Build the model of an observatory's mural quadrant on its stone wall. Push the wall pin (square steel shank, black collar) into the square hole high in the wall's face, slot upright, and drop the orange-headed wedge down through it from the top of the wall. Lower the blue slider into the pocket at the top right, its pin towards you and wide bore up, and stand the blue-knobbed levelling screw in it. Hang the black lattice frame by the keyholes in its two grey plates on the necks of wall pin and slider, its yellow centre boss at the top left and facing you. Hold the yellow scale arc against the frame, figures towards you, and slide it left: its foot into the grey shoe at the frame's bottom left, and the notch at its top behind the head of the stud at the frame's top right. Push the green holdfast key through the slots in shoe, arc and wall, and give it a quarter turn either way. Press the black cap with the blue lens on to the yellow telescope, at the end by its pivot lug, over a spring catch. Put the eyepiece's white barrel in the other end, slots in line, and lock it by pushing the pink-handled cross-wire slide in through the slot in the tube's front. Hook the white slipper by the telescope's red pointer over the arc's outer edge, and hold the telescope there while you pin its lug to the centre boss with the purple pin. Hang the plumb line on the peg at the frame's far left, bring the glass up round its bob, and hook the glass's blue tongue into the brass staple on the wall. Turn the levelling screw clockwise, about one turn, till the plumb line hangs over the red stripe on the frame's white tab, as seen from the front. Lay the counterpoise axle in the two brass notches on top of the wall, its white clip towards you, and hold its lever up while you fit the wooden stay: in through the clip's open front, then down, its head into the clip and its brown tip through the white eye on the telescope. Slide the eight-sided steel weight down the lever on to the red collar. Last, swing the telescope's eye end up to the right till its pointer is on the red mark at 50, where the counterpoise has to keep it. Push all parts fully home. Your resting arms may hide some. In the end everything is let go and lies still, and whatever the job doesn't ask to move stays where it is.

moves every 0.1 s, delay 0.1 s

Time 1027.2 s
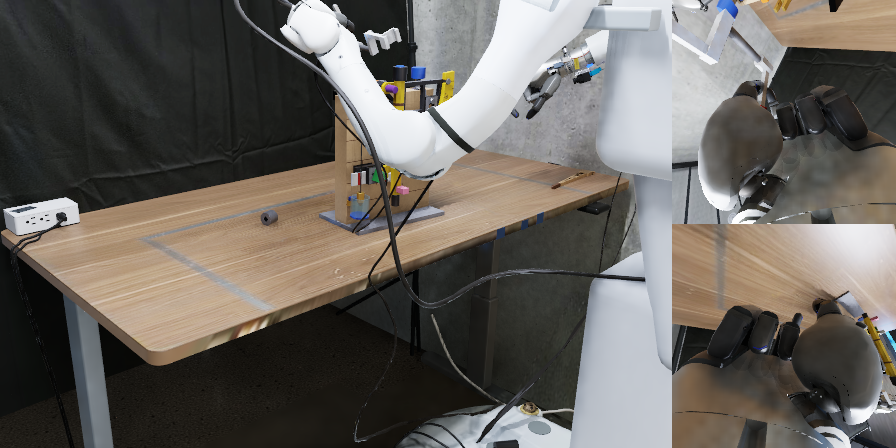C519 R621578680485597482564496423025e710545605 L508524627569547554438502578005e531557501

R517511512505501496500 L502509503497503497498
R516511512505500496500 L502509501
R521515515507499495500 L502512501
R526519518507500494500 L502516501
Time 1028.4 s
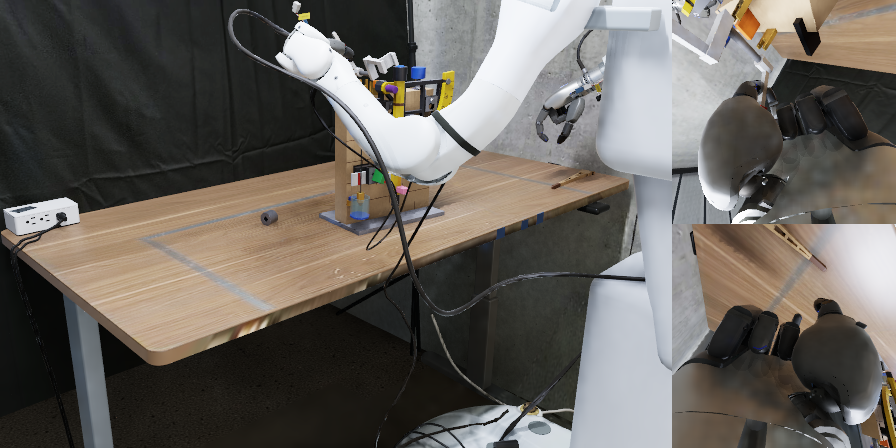C519 R647597696509599505565498424029e711542607 L508536628572547551439506579005e533559500

R515510511505499497500 L502499501
R511507510504499498500 L502499501
R511508510504500497500 L502500500
R511507509503500497500
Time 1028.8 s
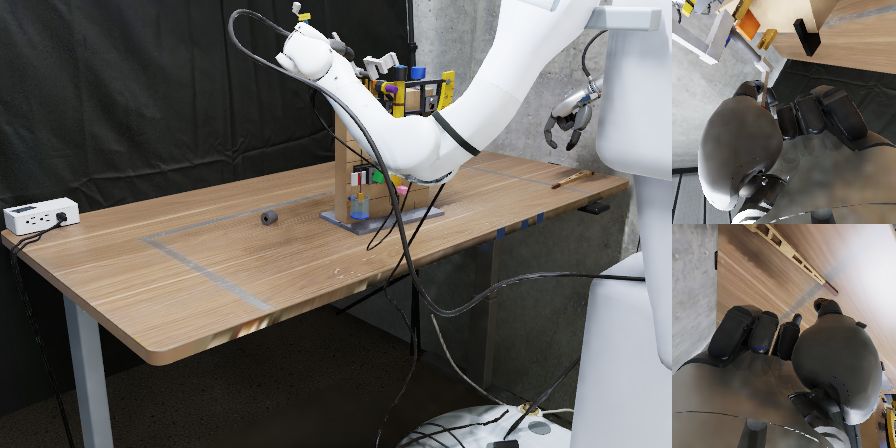C519 R655602701516598512565498424029e711542607 L508536628572547551440505580005e533559500

R507505507503499498500
R506504506503499499500
R504503505
R503503504502500500500
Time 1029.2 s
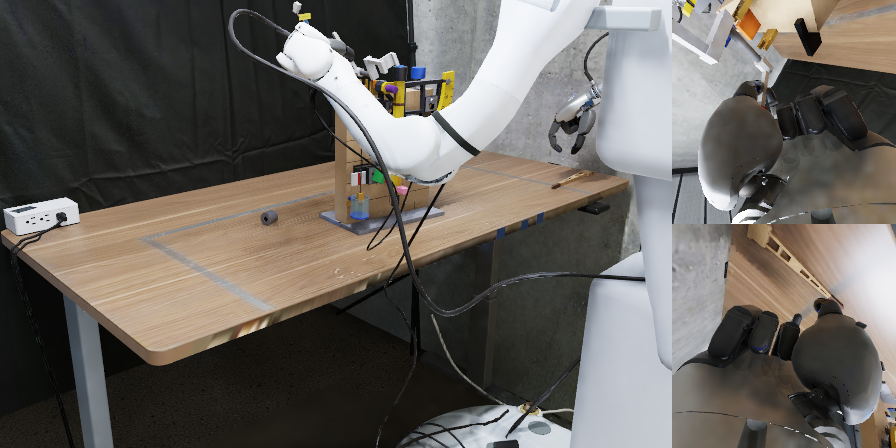C519 R658604703518597514566499425029e711541608 L508536628572547551440505580005e533559500

R503502504502500499500
R502502504502500499500
R503503504
R502502502
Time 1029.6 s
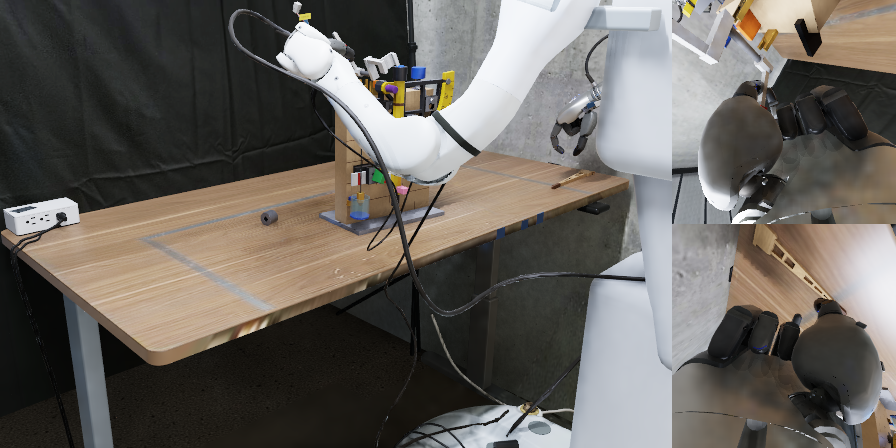C519 R660606704520597516565499424029e711541608 L508536628572547551440505580005e533559500

hold
R497499501
R497499501
R497499501
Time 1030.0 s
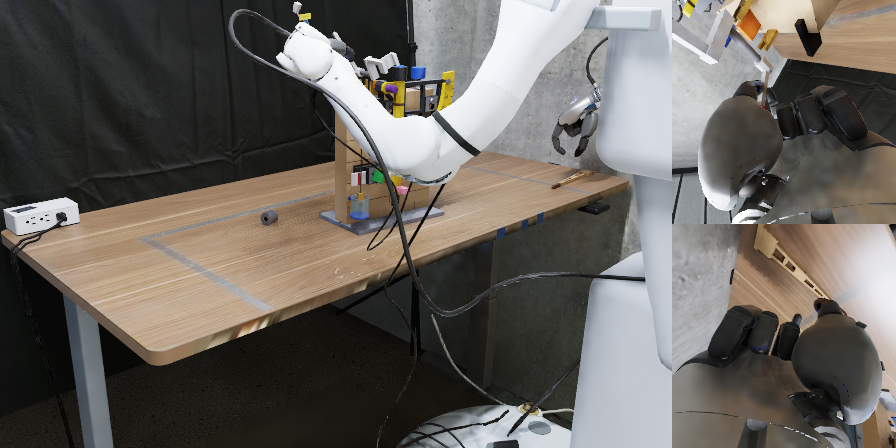C519 R660606704520597516565500424029e711541608 L508536628572547551440505580005e533559500

hold
hold
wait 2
L501501501499496499498
L502502501498491498498
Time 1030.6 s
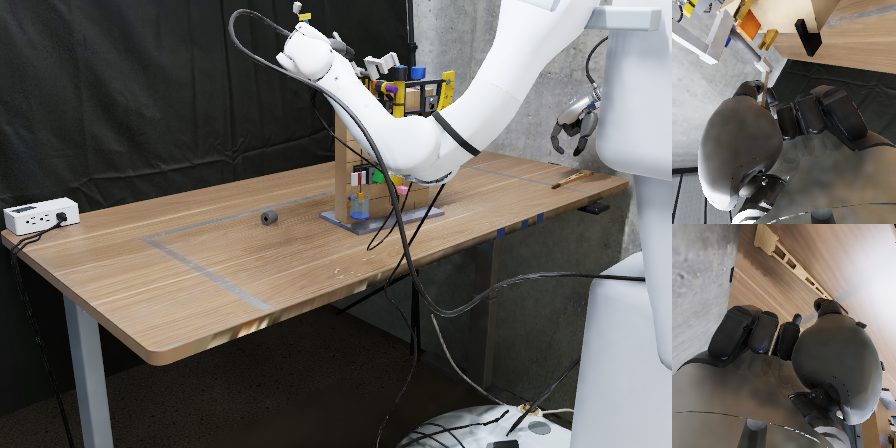C519 R659606704519597517566500424029e711541608 L508536628571547553438506578005e534560500

L502501500499494499498
L501501499
L498500499
L498500499
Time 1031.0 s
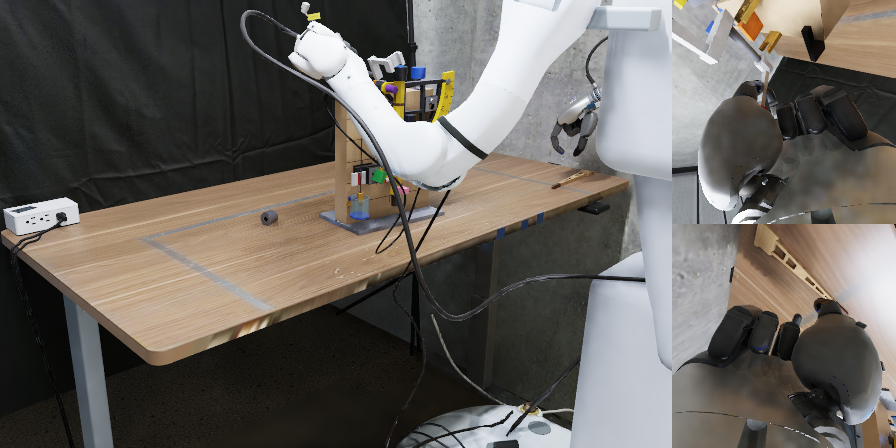C519 R659606704519597517566500424029e711541608 L509536628569547555435507575005e536561498

L497500499
L497500500
L498500500
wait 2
L498501499
L498503499499499500498
L499503499
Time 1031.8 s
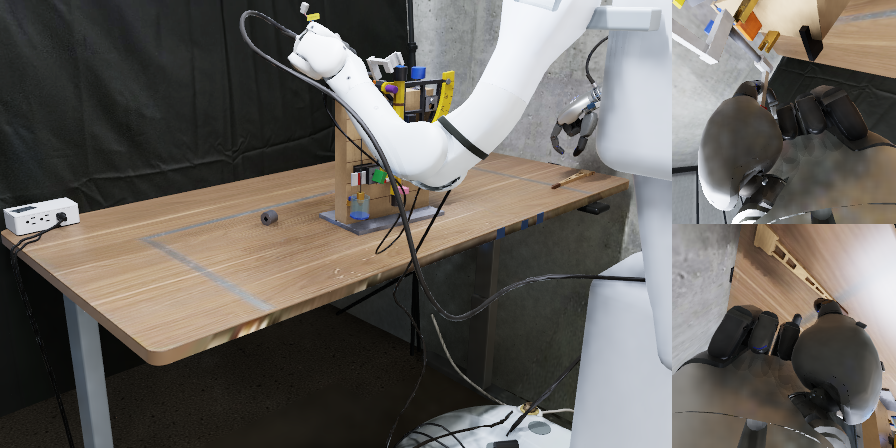C519 R659606704519597517566500424029e711541608 L508536628568547556434508575005e536561498

L501503499
L501503500
L501503501
L500503501
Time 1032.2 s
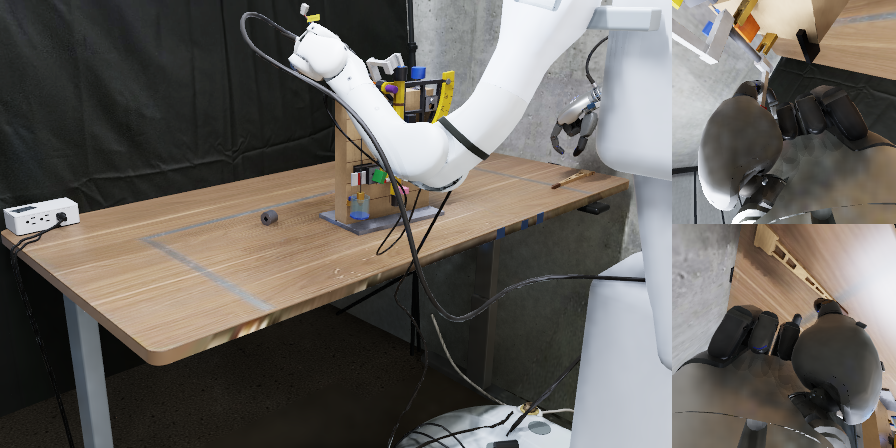C519 R659606704519597517566500424029e711541608 L508537628568547556433508574005e536561498

L500504501
L501504500
L501504499
L501504500
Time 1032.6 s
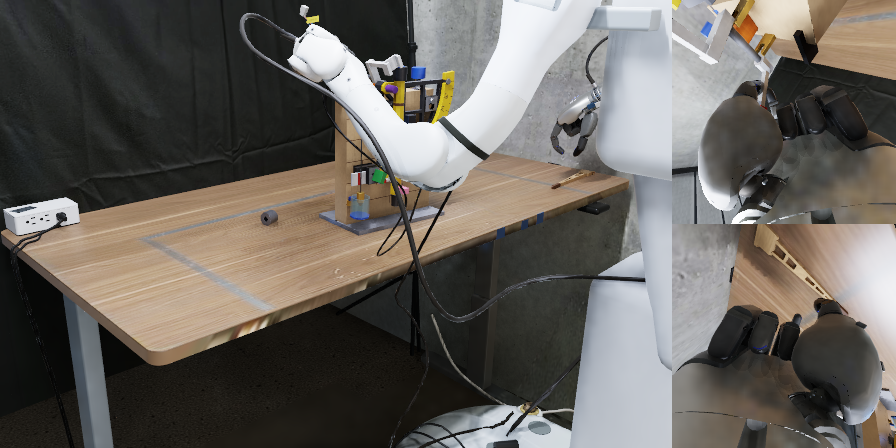C519 R659606704519597517566500424029e711541608 L508538628568547556434508574005e536561498

L501504500
L501506500
L501508500
L501506501
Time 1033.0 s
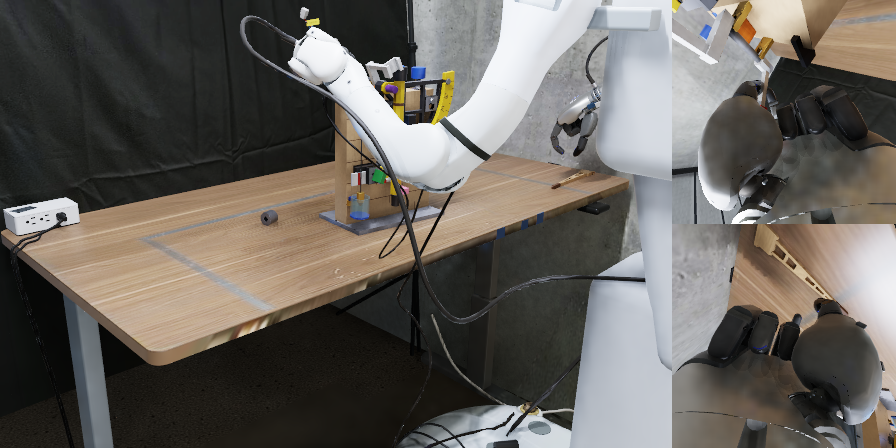C519 R659606704519597517566500424029e711541608 L508539627568547556434507574005e537561497

L501507501
L500508500
L500507500
L500506500
